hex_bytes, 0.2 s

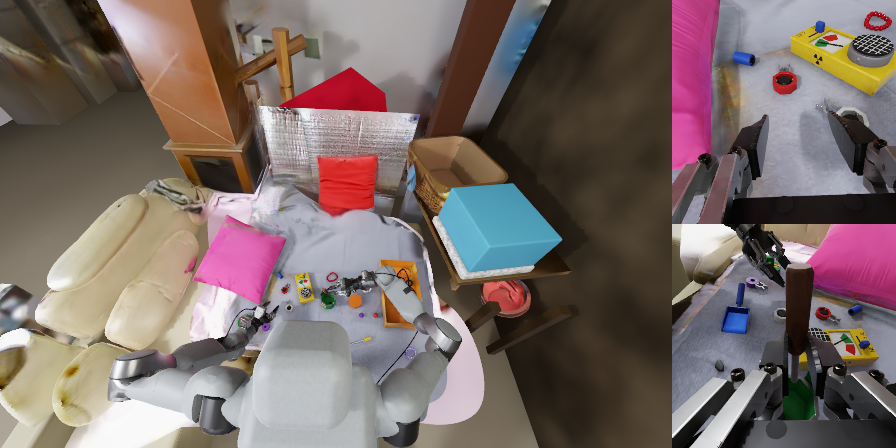R -21 1159 549, -88 47 -3, -12 -17 98, 17. L -298 1269 526, 34 52 79, 92 -1 -39, 49. Camera 1330, 1 76 65, 100 -2 0

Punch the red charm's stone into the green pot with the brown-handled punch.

800800800800800800FFF9007D19FE80B95A8058A7
